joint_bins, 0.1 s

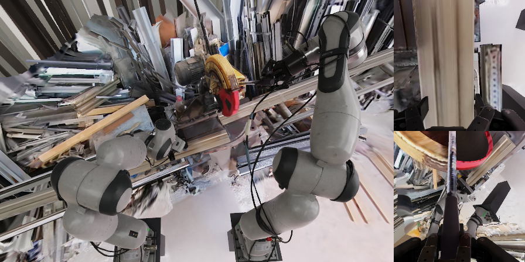R joints 15 0 -39 -84 48 59 20, 459 -284 602, -14 77 -63, -54 -59 -60, 26. L joints -19 0 -7 -150 1 150 46, 391 115 105, 0 0 -100, -96 -27 -1, 73. Camera -102 -4 1266, 49 -3 -87, -6 -100 0

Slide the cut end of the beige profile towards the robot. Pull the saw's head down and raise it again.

128 128 128 128 128 128 128 1 128 128 128 128 128 128 128 96
